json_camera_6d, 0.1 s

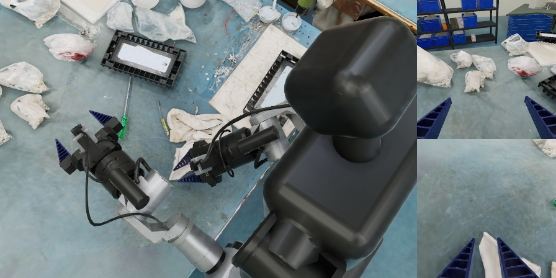R -81 96 1182, -84 40 37, -40 -91 9, 32. L -325 -29 1061, -68 -59 44, 71 -67 21, 103. Camera 1184, 0 -30 -95
{"right": {"position": [-0.081, 0.096, 1.182], "rotation": [-0.374, 0.076, -0.924, -0.401, -0.912, 0.087], "gripper": 0.032}, "left": {"position": [-0.325, -0.029, 1.061], "rotation": [-0.169, -0.450, -0.877, 0.715, -0.668, 0.205], "gripper": 0.103}}

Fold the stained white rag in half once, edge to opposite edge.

{"right": {"position": [-0.083, 0.100, 1.186], "rotation": [-0.373, 0.083, -0.924, -0.400, -0.913, 0.079], "gripper": 0.031}, "left": {"position": [-0.325, -0.029, 1.061], "rotation": [-0.169, -0.450, -0.877, 0.715, -0.668, 0.205], "gripper": 0.103}}
